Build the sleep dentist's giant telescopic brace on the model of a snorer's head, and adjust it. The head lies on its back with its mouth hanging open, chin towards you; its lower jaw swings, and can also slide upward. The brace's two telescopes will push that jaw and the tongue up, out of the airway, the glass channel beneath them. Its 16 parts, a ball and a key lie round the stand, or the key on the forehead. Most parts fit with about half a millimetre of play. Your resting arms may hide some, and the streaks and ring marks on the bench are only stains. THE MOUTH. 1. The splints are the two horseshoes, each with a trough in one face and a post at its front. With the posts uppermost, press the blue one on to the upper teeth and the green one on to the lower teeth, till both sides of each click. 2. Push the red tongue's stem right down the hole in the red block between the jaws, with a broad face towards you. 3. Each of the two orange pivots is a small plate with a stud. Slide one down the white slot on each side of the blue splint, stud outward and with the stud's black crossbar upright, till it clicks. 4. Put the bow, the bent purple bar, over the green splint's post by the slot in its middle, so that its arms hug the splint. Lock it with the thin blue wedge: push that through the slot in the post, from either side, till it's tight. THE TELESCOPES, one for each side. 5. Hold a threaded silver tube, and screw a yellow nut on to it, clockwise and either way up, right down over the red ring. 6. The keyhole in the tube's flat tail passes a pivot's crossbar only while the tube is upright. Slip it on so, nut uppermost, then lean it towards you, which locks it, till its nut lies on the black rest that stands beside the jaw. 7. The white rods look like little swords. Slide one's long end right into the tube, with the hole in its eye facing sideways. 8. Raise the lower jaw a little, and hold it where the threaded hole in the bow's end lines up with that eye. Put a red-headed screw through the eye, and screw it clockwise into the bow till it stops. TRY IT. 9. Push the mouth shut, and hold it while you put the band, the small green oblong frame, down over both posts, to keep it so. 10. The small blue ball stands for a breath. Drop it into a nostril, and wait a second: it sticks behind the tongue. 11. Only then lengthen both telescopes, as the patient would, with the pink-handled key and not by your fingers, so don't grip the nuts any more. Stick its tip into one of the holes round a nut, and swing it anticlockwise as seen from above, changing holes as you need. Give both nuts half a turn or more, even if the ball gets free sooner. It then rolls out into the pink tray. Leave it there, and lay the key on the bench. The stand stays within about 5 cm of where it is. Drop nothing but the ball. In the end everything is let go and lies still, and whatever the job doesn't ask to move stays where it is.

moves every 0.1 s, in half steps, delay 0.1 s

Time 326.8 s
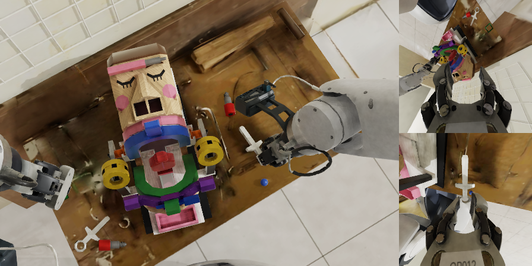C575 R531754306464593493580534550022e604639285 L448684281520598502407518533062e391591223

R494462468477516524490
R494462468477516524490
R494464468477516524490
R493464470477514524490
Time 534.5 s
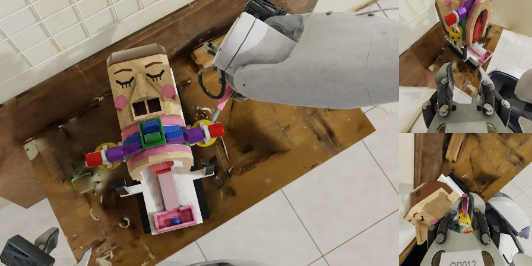C575 R514717333494597523590515460011e582616295 L451717266545542579587500451054e383627192

R467492514504466491490e442460504
R465492514504466491490e433452500
R465492512504464491490
R466492510503464492490
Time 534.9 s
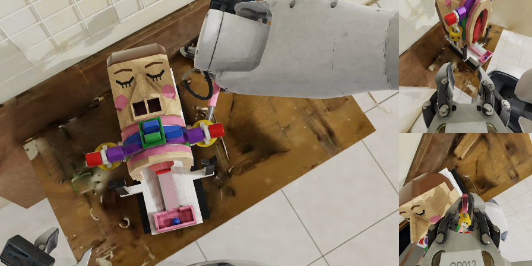C575 R508716335495597524598510481011e572610295 L451717266545542579587500451054e383627192

R462494505503464492490e437466490
R463494503503464492490e433464488
R465494502504464491490
R465496500504464491490
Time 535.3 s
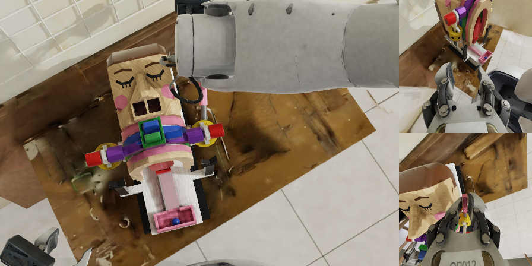C575 R500715335495597524599503510011e559605293 L451717266545542579587500451054e383627192

R462496495503464492490
R463496493501464492490
R486498499500488498490
R508498510499514504490
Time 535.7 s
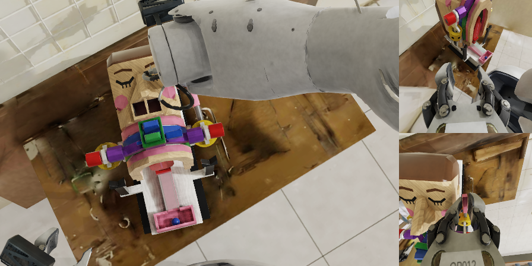C575 R494714335495597524595498530011e553603292 L451717266545542579587500451054e383627192

R516496515499520506490
R510496512499514504490
R506498511500508502490
R502498511
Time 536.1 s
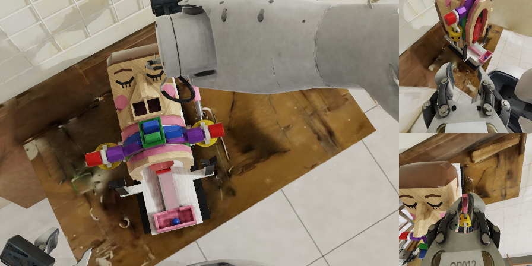C575 R496714337495597525598500520011e555604292 L451717266545542579587500451054e383627192

R498498512
R495496513e487496495
R495498513e487496495
R498496510
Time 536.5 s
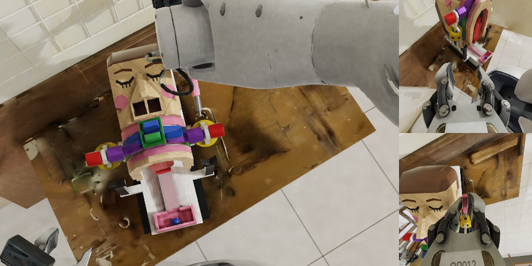C575 R496713339495597524598500519011e554604292 L451717266545542579587500451054e383627192

R499498506
hold
hold
hold
hold
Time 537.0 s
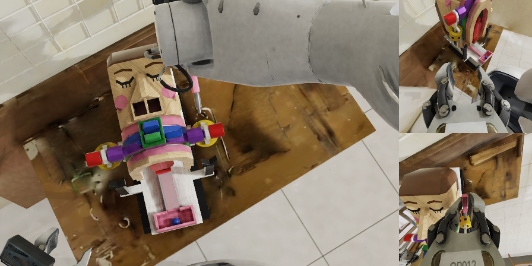C575 R496713340495597525598500519011e553604292 L451717266545542579587500451054e383627192

hold
hold
R501470492 L509488504489498492472
R505440487 L517474507480494486472
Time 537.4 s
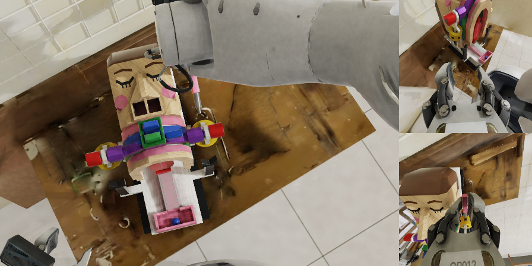C575 R496712339495597524598501519011e554602291 L452717265545544578587496451045e383626192

R504448491 L512472512488494490482
R501458474499494504490 L512474510488496490500
R499458451497490508490 L513476508482494487500
R496456455496490509490 L512470510486494487500
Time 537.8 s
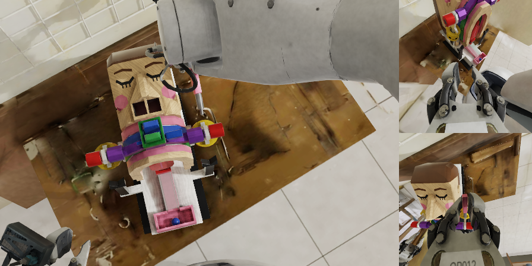C575 R497703336493597524598502522011e557595290 L455713267546549574588484456027e382624191

R493464448496486511490 L512472510486496487500
R493470438495482513490 L513474508484496487500
R492472433495482513490 L514472511486494487500
R490470433494482513490 L514472511484494487500
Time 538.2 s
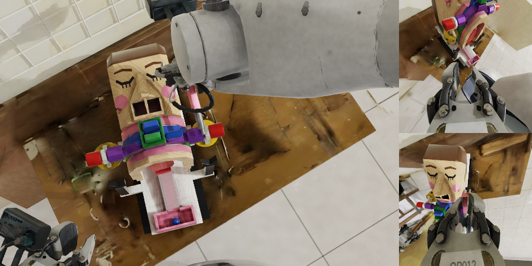C575 R495696325482596519594511531011e565589288 L457709268548553570588471462027e382621189

R488470431493480515490 L516470511482496487500
R491472437493482515490 L512472512486496487500
R489472437491482517490 L514470511484494487500
R486468434490480519490 L517470509480494486500
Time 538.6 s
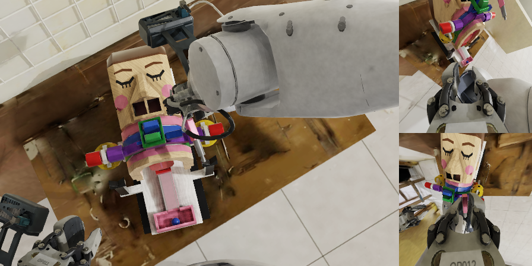C575 R493691312470595512588522542011e573585286 L460705269551557564585458470027e382619189

R489474449493484515490 L514470511488496488500
R483478450490486519490 L514470513484494487500
R472476440485484524490 L516470511477492483500
R481484458491490515490 L512472512490496490500
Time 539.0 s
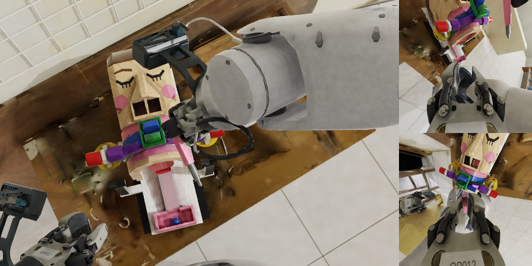C575 R490686301457590501578537550011e580585285 L464700270554561558581445482027e381618189

R470498466491496517490 L512474510490498490500
R451506458485498524490 L517472507481494484500
R462508463487498518490 L514474513488496490500
R466514473492502513490 L513480508491498492500
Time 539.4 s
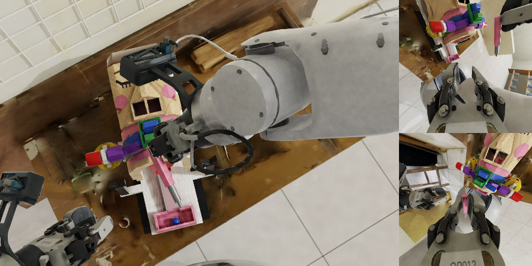C575 R483686294445583492571551549011e582589287 L466695272558562553577436491027e381617190

R461518479494506513490 L511482506487498492500
R462522477494504511490 L511482508489498492500
R469518480494504509490 L509484508493498495500
R474512485495504507490 L505488505495498495500
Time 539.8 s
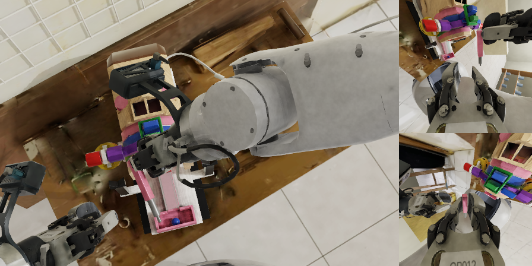C575 R476689290438578491568558545011e580594290 L469692273560563549573431498027e381617191

R482508489497502506490 L503490505497498495500
R489502494 L505488505495498495500
R496500497 L507488505491498494500
L509486506493498495500
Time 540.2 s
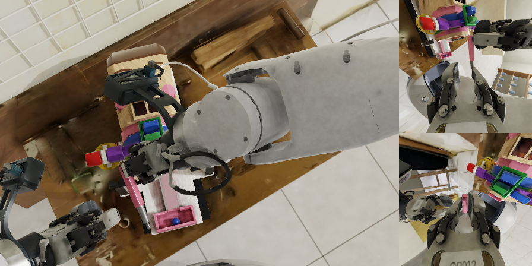C575 R473690288436576491567561543011e578597291 L470690273562563547570429503027e381617192

L507486505493498495500
L507486505491498492500
L507486507493498495500
L503492507e500508498
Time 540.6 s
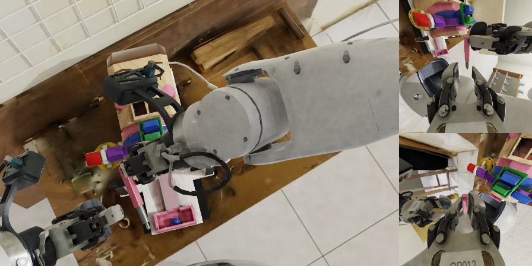C575 R473690288436576491566561543011e578597291 L471688274564563544566426509027e381617193

L502496502e501508496
hold
hold
hold
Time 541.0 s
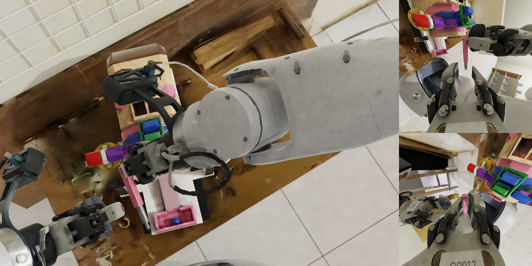C575 R473690288436576491566561543011e578597291 L472688274564563544566426510027e381618193

hold
L511510506
L520518512502500498500
L523522510
L513518505
L511514504
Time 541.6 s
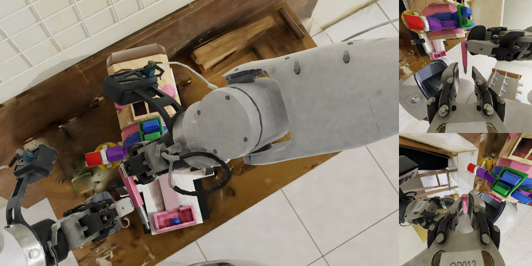C575 R473690288436576491566561543011e578597291 L475690276565562544566425509027e382621197

L509514506
L511514506
L509512506
L509512504
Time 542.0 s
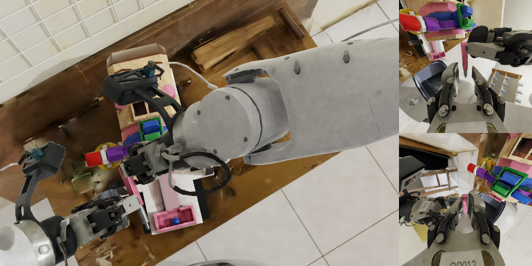C575 R473690288436576491566561543011e578597291 L477692278565562544566425509027e382623200

L509512504
L506510503
L502506500
L500504500
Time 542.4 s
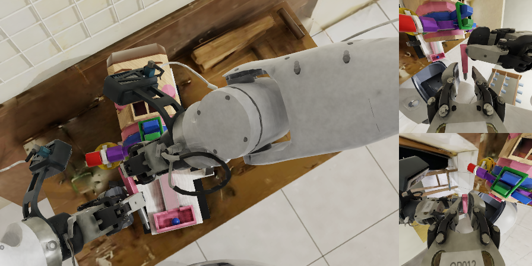C575 R473690288436576491566561543011e578597291 L478693279565562544566425509027e383624202

hold
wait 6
L500500500500500500473
L500500500500500500473
L500500500500500500485
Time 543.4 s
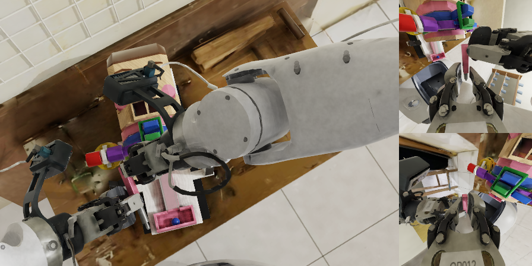C575 R473690288436576491566561543011e578597291 L478694278565562544566425509013e383624202

L500500500500500500488
L500500500500500500488
L500500500500500500488
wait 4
R500500500500500500514
R500500500500500500514
R500500500500500500512
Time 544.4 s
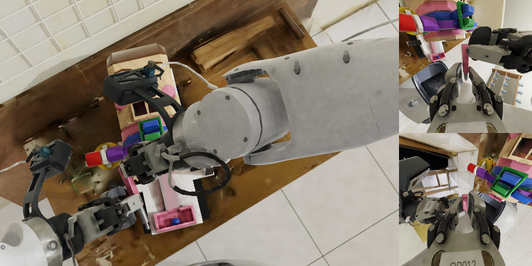C575 R473690288436576491566561543017e578597291 L478694278565562544566425509013e383624202

hold
hold
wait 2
R520478504
R539456507
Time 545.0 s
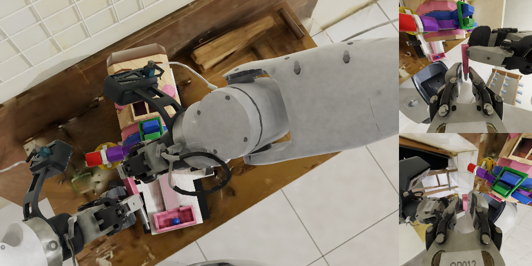C575 R474689288436576490566562543024e580596290 L478694278565562544566425509013e383624202

R535460510
R541476518506500499500
R558486527508498499500
R558488529508500501500
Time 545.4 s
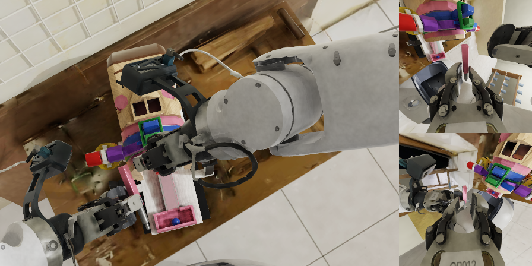C575 R483683291435576492565560546024e589592287 L478694278565562544566425509013e382624202

R557494531509500504500 L472502499495492505490
R563498532512498502500 L443504498488484510490
R566500537512500502500 L431500499488480510490
R565500536511500504500 L438504503490480510490
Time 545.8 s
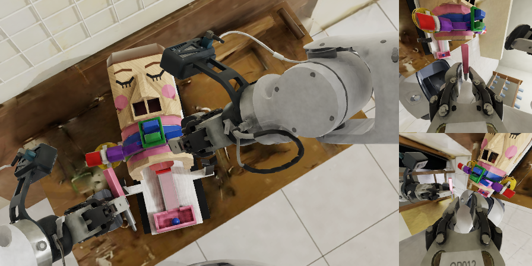C575 R493682297434575496563558551024e599592282 L471695278559567545568429518013e382622199

R566502537511500504500 L442514504488480512490
R565502534512500502500 L448516505488482512490
R565500534514498503500 L451516511490482510490
R566498537514498503500 L452518516490480510490
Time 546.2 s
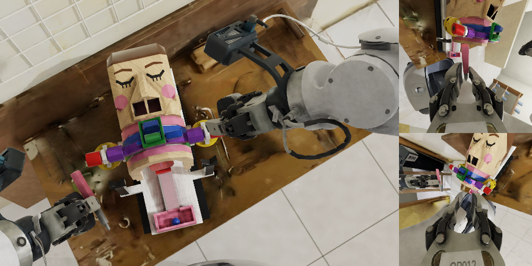C575 R505681304432573502561555557024e610593276 L460698278547576545570437534013e382620196

R565500536511500504500 L456520516488480512490
R538500525506502503500 L459524525485478514490
R514500511 L455528534483474515490
L459530545483472515490
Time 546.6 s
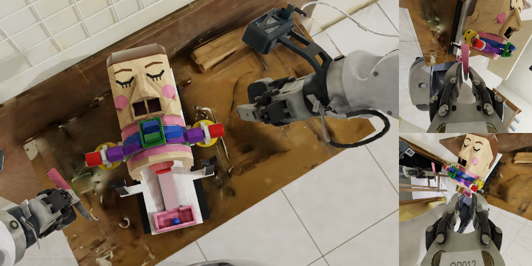C575 R515681309430571506559553561024e618596271 L451704281532585543568448552013e382621200

L464528552483474515490
L473526560483474517490
L476526565485472517490
L487524571485474516490
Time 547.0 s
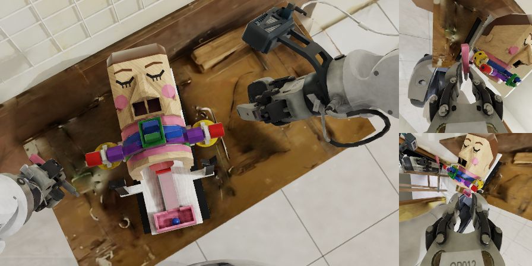C575 R515681309430571506559553561024e618595271 L443710291513593535561465571013e385627212

L490524567483474513490
L493512552490484510490
L490510545494488511490
L491516539490486510490
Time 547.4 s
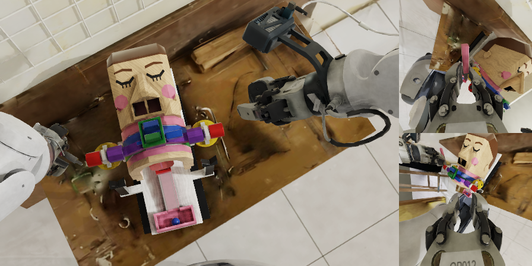C575 R515681309430571506559553561024e618595271 L442715302500597526551478583012e393628230

L495514540492488511490e537480562
L494510533494490509490
L494506523495492505490
L500508510
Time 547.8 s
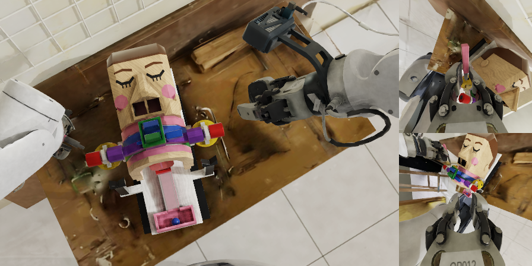C575 R515681309430571506559553561024e618595271 L442717308493598520545485588012e399625239

L506510503e512474521
L511514498e514468523
L502510498499500504490
L502510498
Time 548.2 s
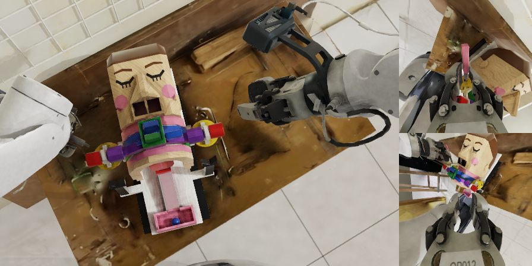C575 R515681309430571506559553561024e618595271 L443719308493598519544486589012e401623243

L508510499
L507510497e515474519
L503506496e513472517
L491498502
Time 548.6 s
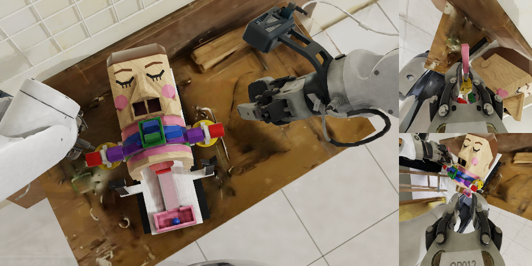C575 R515681309430571506559553561024e618595271 L445721308493598519544486589012e403621245

hold
hold
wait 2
L505502497500496500490
L509502494500492500490
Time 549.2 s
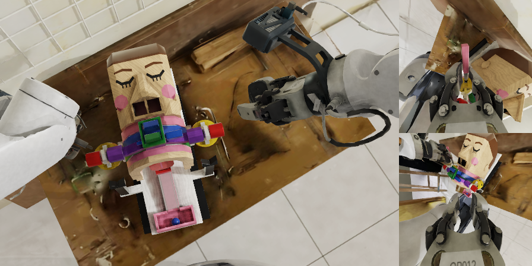C575 R515681309430571506559553561024e618595271 L444721308492598519543486589012e404619246

L512504490500494500490
L516504493e514478515
L518502493e517474517
L509500496
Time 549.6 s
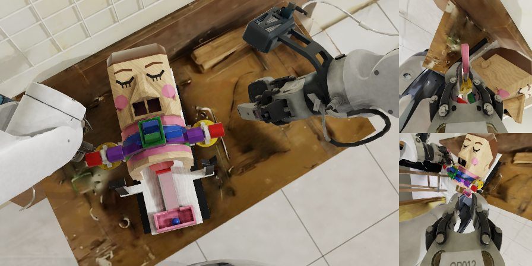C575 R515681309430571506559553561024e618595271 L446721307492598519540486591012e405618247

L507502493
L503502496
hold
hold
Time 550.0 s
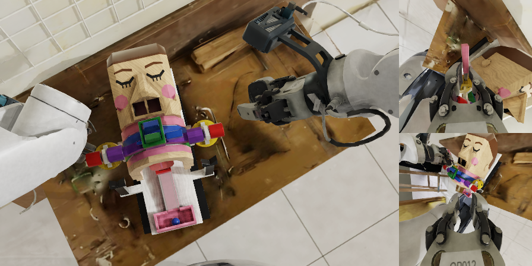C575 R515681309430571506559553561024e618595271 L447721307491598519541486590012e406617248

hold
L498502489499484496490
L495504481499468494490
L494506479497462493490
L496504479498464491490
L498506479498464489490
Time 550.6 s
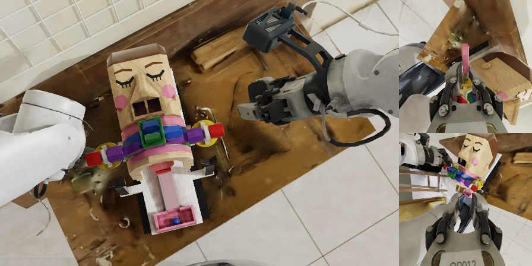C575 R515681309430571506559553561024e618595271 L446722303491598516520486597012e404618246

L498506477498464489490
L501508474496464489490
L501508472496464489490
L503508472496464489490
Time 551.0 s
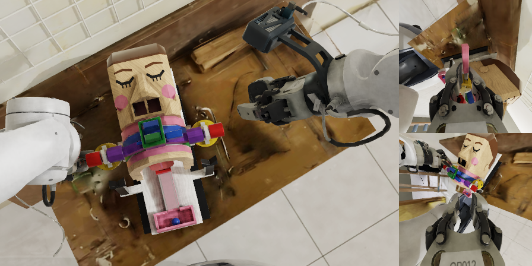C575 R515681309430571506559553561024e618595271 L446723300494599514492486599012e402620244

L504506476496464489490
L506504481498464489490
L508504481498464489490
L510504479498464487490e484526475
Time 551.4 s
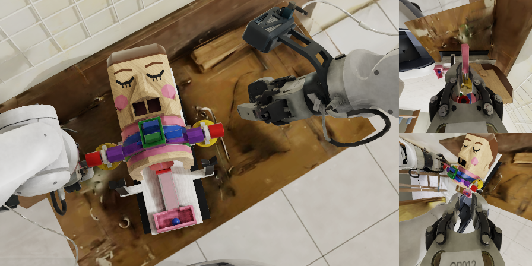C575 R515681309430571506559553561024e618595271 L447724295499599511466490593012e399622241

L510504481498464487490e483530470
L506502487498478491490
L508502491499480492490
L508502491499476492490
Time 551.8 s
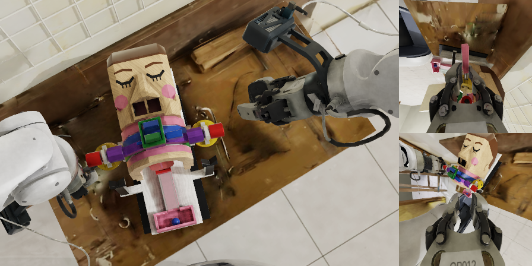C575 R515681309430571506559553561024e618595271 L449725292503599510447493584012e397626237

L506502487498478491490
L508502489498478491490
L510502490500476490490e491530474
L510502490500476490490e489534470
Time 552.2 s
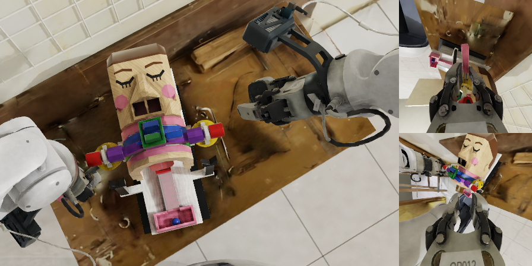C575 R515681309430571506559553561024e618595271 L451726290507599510433498575012e396628235

L506502491499484494490
hold
hold
hold
